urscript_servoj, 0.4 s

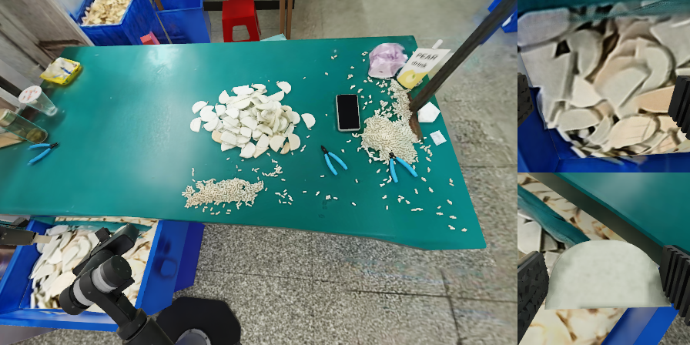R joints -64 99 55 -94 11 79 -3, 533 58 46, 48 44 -76, 68 -74 0, 62. L joints -118 -71 129 -109 -36 116 -46, 500 372 27, 0 -1 -100, -6 -100 1, 80. Camera 489 -444 686, 39 11 -91, 8 -99 -8
servoj([-1.1178, 1.7316, 0.9570, -1.6377, 0.1855, 1.3838, -0.0488]) # right
rq_move(56) # right
servoj([-2.0668, -1.2371, 2.2570, -1.9043, -0.6327, 2.0262, -0.7990]) # left
rq_move(1) # left

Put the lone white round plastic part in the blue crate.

servoj([-1.2170, 1.7568, 0.8458, -1.5850, 0.1173, 1.2674, -0.0257]) # right
rq_move(186) # right
